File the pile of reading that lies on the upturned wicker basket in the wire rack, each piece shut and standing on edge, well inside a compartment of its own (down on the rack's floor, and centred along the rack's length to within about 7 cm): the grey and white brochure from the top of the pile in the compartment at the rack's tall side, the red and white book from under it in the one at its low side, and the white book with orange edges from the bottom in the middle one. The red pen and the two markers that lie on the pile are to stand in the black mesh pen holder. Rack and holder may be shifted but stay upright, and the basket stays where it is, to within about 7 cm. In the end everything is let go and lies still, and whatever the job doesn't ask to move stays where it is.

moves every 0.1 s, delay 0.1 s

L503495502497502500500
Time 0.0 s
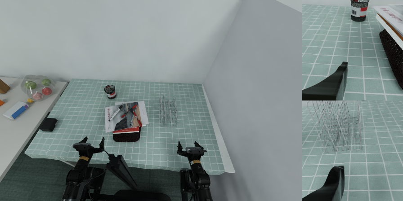C552 R565695322492533594599512505100 L421696329504530595600501496100

L505491504495504500500
L510482511490506501500
L513477516486508501500
L516474525482510502486
L520475531481511503486
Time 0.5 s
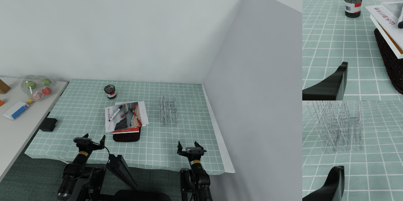C552 R565695322492533594599512505100 L425689333511543590599501488094

L521481535481511503477
L520485537481510504484
L516491529485507503492
L516493530486507503483
L517495533485507503484
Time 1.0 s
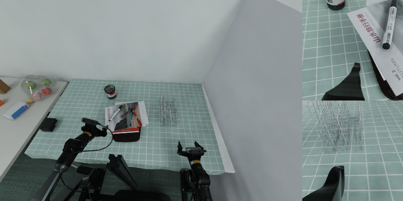C552 R565695322492533594599512505100 L433683346518563575597502475063

L516496532486506504492
L518497534486507504485
L519498535486507504485
L518499536486506504493
L519500536486507505493
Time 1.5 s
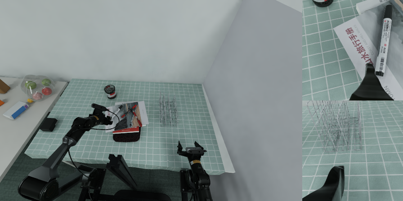C552 R565695322492533594599512505100 L440682360520578559594502466041

L520500537486507505494
L519500536487507505500
L513502524491505504500
L512503519492504503500
L511503518492504503500
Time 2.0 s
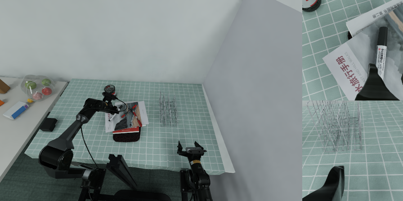C552 R565695322492533594599512505100 L447682372519586547591502459036

L512502519492504503500
L510502517493504503500
L508503514494504502500
L506503509496503502500
L505503507497502501500
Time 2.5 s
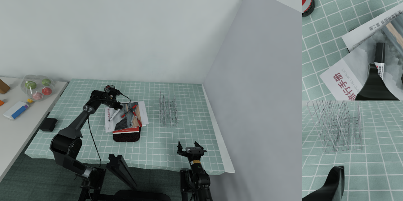C552 R565695322492533594599512505100 L451682379518591538589502455036

L506502507497502501500
L506502508497502501500
L506503507496502501500
L506503507496502501500
L505503505497502501500
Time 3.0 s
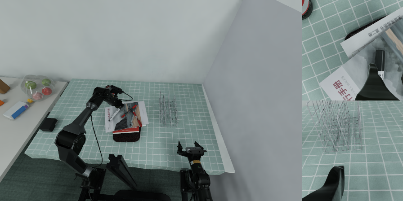C552 R565695322492533594599512505100 L452682382517592535589501454036

L504503503
L503502501
L502502500
L502502500
L502502500
L502501500
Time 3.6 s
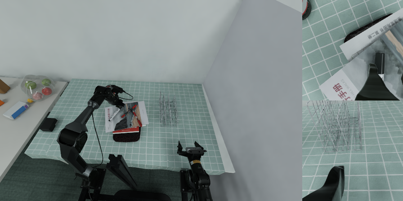C552 R565695322492533594599512505100 L453683382517593534588501453036

hold
hold
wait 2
L500506500499500500500
L500511501497499501500
L499518501495499501500
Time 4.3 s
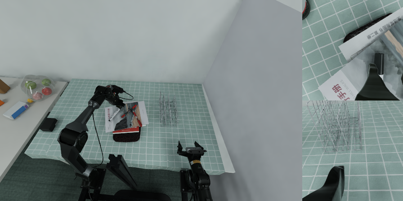C552 R565695322492533594599512505100 L453684382517593533588501452036

L499521501495499501500
L498520500495499501500
L497514499497498501500
L497512500
L498511501498498500500
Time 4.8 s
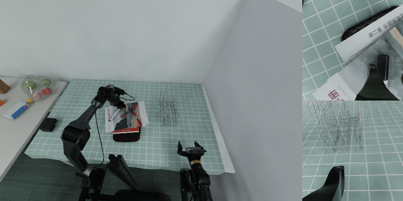C552 R565695322492533594599512505100 L453690382515595528588500452036

L498512503
L498513503
L497509503
L498509502500498500495
L498510502500499500495
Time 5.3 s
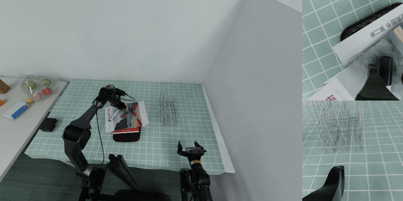C552 R565695322492533594599512505100 L453693383515595526588500452033

L498509502
L497507502500499500494
L497504502500498500494
L497503501
L497503501
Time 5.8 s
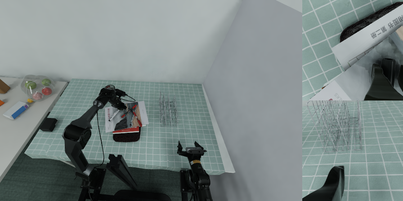C552 R565695322492533594599512505100 L454694383514596526588500452026

L497503501
L497502501
L498501501500499500475
L499501500500500500475
L499501500500500500485
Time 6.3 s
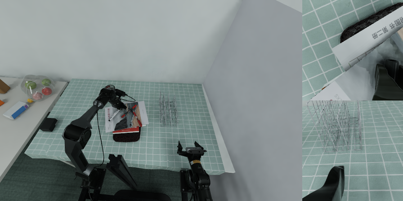C552 R565695322492533594599512505100 L453695383514595526588499453017

L500501500500500500485
L500501499500500500485
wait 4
L499494502501500500490
L498486505502499500490
L493474515508497499490
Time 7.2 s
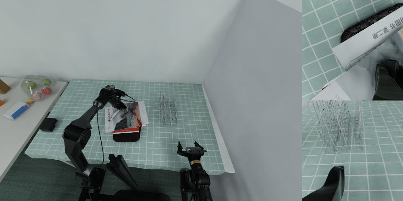C552 R565695322492533594599512505100 L453695383515595527588500453016

L488462525513494498490
L484461533516493498490
L483462539519493497490
L483466540519493498490
L482472542519493498490
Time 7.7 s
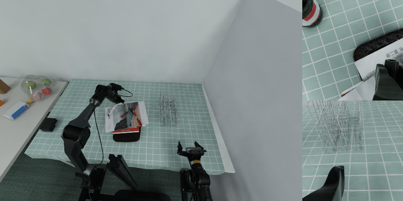C552 R565695322492533594599512505100 L449685394515590542592503460016

L481476543518493498490
L480478544518493498490
L486482532513495499490
L485482533514495499490
L483482536515495499490
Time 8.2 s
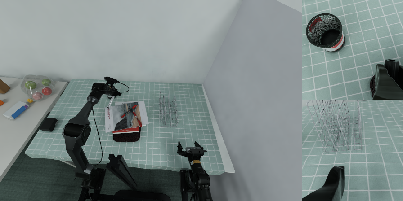C552 R565695322492533594599512505100 L441680409513580559595507470016

L481481542517494498490
L486483532514496499490
L484483532514496498490
L482482535516495498490
L480480540518494497490
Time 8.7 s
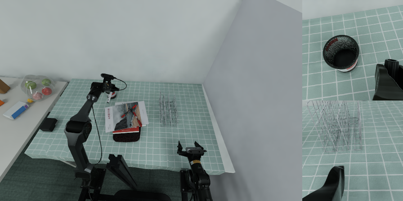C552 R565695322492533594599512505100 L434678423510568573597509479016

L479480542520494497490
L478480543521493496490
L480480539520494496490
L480480538520494495490
L480480537521494495490
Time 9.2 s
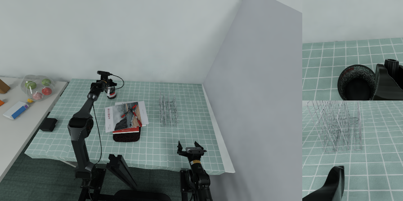C552 R565695322492533594599512505100 L426676439505550586599508490016

L482479533519495496490
L484480529518496496490
L486480524516496497490
L488480521515497497490
L490481517513497498490
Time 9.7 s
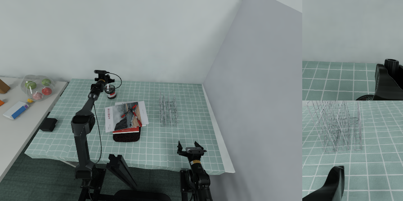C552 R565695322492533594599512505100 L419675450502534594600504497016

L492482514511498499490
L495482509509499499490
L496482508508499500490
L495482508509499500490
L494482509509499500490
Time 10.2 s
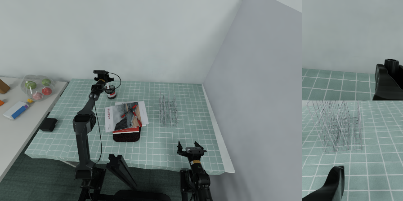C552 R565695322492533594599512505100 L417675455500526597600501500016

L494482509509499500490
L495482507508499500490
L496482505507499500490
L498482503506499500490
L499482502505500500490
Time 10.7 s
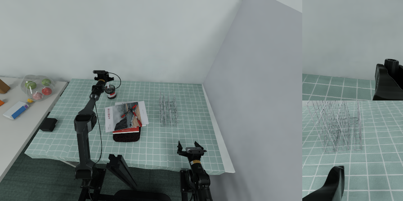C552 R565695322492533594599512505100 L415675457499521598600500501016

L500482501505500501490
L499483501504500501490
L500483501504500501490
L500485501503500501490
L500491500
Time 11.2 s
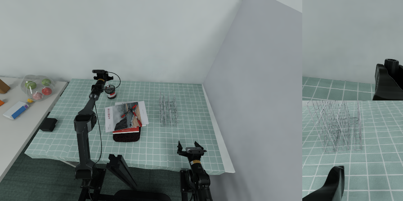C552 R565695322492533594599512505100 L415672458499519598600500501016

L500495500
hold
hold
hold
hold
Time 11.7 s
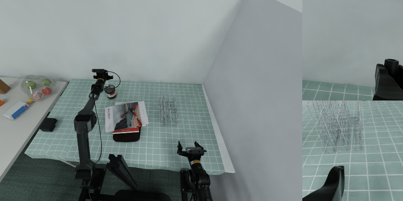C552 R565695322492533594599512505100 L415670458499517598600501501016

hold
L501506500
L501511500
L501521499
L501530499
L501537497
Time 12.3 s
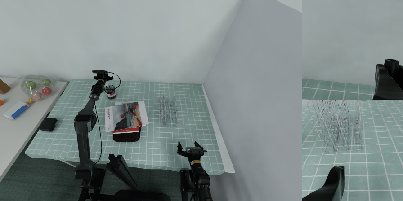C552 R565695322492533594599512505100 L415673457499518598600501501016

L500540495
L500540493
L500536492
L499529493
L499524493
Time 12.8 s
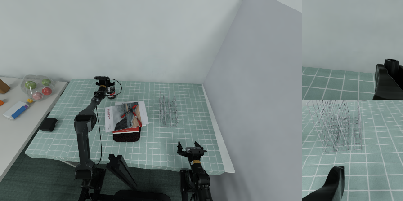C552 R565695322492533594599512505100 L415686455499518598600501501016

L499520494
L499518494
L499516495
L499514496
L499513496
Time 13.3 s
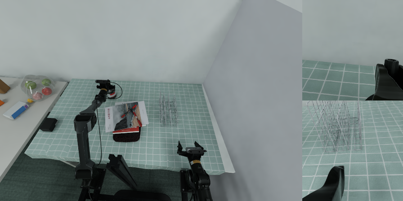C552 R565695322492533594599512505100 L415692453499517599600501501016

L499513495
L499515495
L499512496
L499509497
L499507498
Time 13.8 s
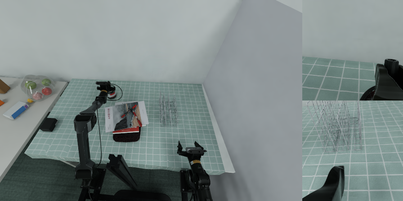C552 R565695322492533594599512505100 L416695452499517599600501501016

L499507498
L499507498
L498506498
L499505499
L499503500
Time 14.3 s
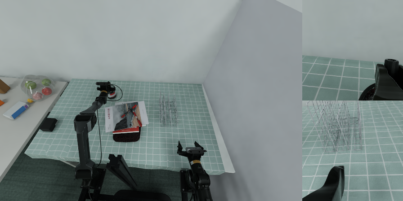C552 R565695322492533594599512505100 L416696451499517598600501501016

L500503500
L500503500
L500502500
hold
L500501500500500500519
L500501500500500500519
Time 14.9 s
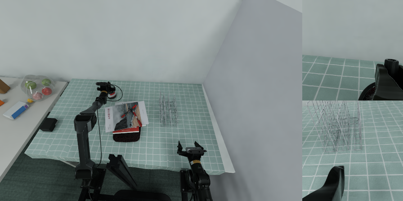C552 R565695322492533594599512505100 L416696451499517598600501501018

L500501500500500500515
hold
hold
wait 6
L501495495
L501491491
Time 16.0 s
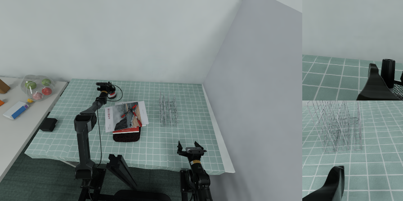C552 R565695322492533594599512505100 L416697451499517598600501501034

L505482483497501501500
L508471477495502503500
L517470472490504505500
L526474470485506506500
L524483478488506504500
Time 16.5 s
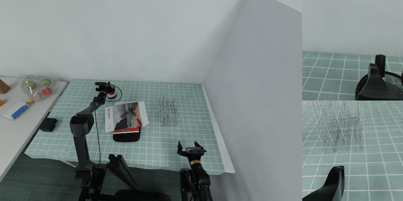C552 R565695322492533594599512505100 L418691442501528596600506498034

L529489479487507503500
L532493477486508503500
L531494477486507504500
L535493475487508504500
L536493474486509504500
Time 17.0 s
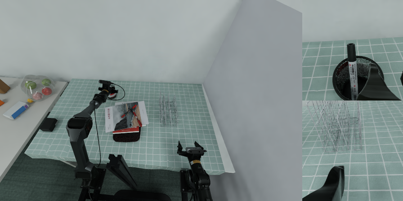C552 R565695322492533594599512505100 L428689434507543590599510488034

L534494475487508504500
L535494473487509504500
L536490472487509504500
L534488473488509504500
L535487472488510504500
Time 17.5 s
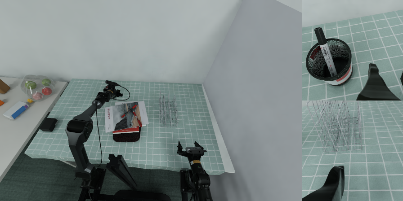C552 R565695322492533594599512505100 L442691423514560579596512474034

L535488470488510504500
L533488471489510503500
L533488469488510503500
L534487468488510503500
L532487468488510503500
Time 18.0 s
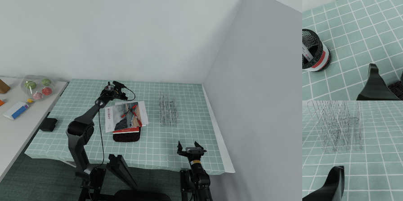C552 R565695322492533594599512505100 L454690412519574565591512460034

L533487467488510502500
L533487465488511502500
L532487465488510502500
L530488467489510502500
L526489471491509502500
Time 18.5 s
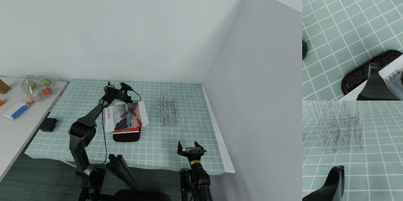C552 R565695322492533594599512505100 L467688398522585547583508445034

L522491474492508501500
L519493478493506501500
L516494482494505501500
L513495485495504501500
L511497487495504501500
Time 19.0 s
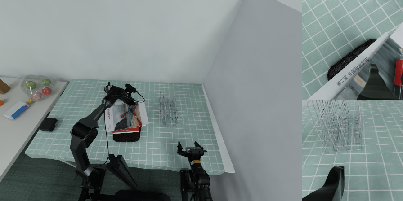C552 R565695322492533594599512505100 L473686391524589539578506438034

L510499488496503501500
L510499488496503500500
L510499489496503500500
L510498489496503501500
L508498491497503500500
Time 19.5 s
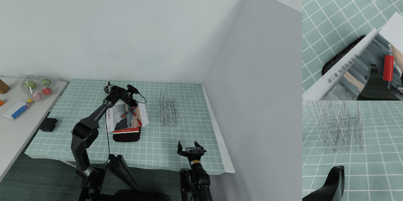C552 R565695322492533594599512505100 L476686387524591534576504435034

L506498493498502500500
L504498495
L503498495
L503498496
L503498496
L503498496
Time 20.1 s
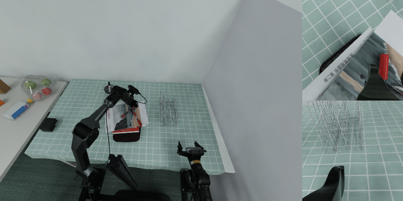C552 R565695322492533594599512505100 L477686386524591533576504435034

L502499498
L501499499
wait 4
L500505501499500501500
L500509502498500501500
L501515502496500502495
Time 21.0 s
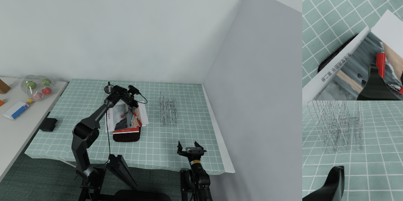C552 R565695322492533594599512505100 L478686386524592532575503434034

L501518502496500502495
L500517502496500502500
L500515502497500501500
L500512503
L500511503498500501500
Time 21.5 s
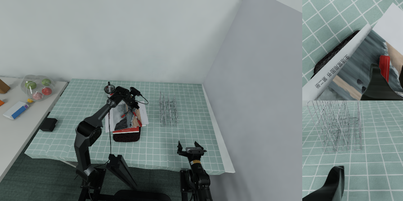C552 R565695322492533594599512505100 L478692386522594528575502434030

L499511503
L499510504
L499509504499500501500
L499507503499499501491
L499505503500499500491
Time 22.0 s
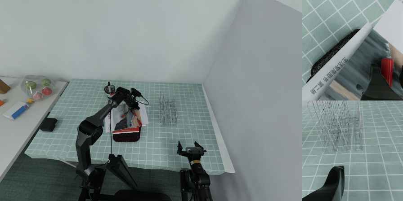C552 R565695322492533594599512505100 L479695386521594525574501433026

L499503502500499500495
L498503502
L498503502
L498503502
L498503502
L499503502
L499503501
L499503501
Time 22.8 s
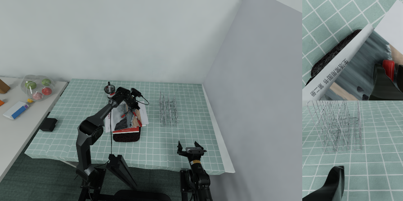C552 R565695322492533594599512505100 L479695387521594525574501433021

L499502500
L499502500499500501480
L500502499499500501480
L500502499499500501488
L500502499499500500488
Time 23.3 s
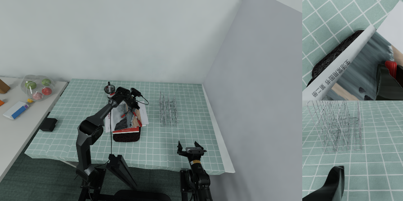C552 R565695322492533594599512505100 L479695387521594526575502434013

L500502499499500500488
L500502499
L500502499
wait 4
L498494501502500500490
L497487504504499499490
L490475514509496498490
L484463524514494496490
L479457534518492496490
L476454540521492495490
L475454541522492495490
L483461529518494496490
L483463529517495497490
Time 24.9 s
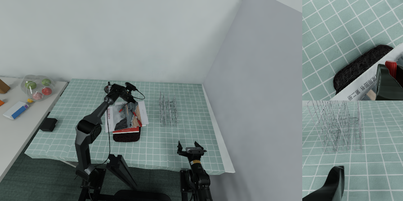C552 R565695322492533594599512505100 L470689400521589541581508442013

L481464532518494497490
L476463539520493496490
L480469532517494497490
L479473532516494497490
L477474534517494497490
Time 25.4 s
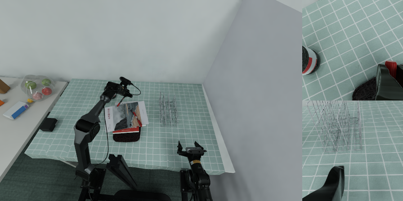C552 R565695322492533594599512505100 L463683411520581555586513450013

L475473539519494497490
L481473531516495498490
L479473532517495498490
L476472534518494497490
L474471538520494496490
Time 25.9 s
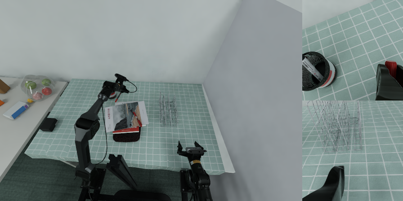C552 R565695322492533594599512505100 L455682424517572567590517459013

L481472529517495497490
L479472529517495497490
L476471532519494496490
L474469536521494496490
L472469537522493495490
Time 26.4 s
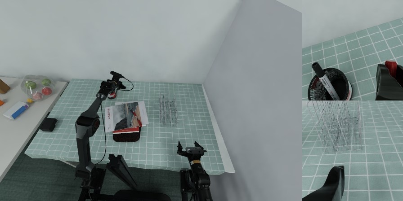C552 R565695322492533594599512505100 L446681437514560579593520469013

L470469537523493494490
L473469533522493494490
L476469528521494495490
L479468523519495496490
L484468519518496497490
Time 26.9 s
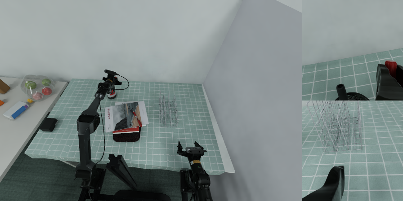C552 R565695322492533594599512505100 L434680450509543590597518482013

L486468515516497498490
L489469512515497498490
L492471508512498499490
L493470506511499499490
L494469506511499500490
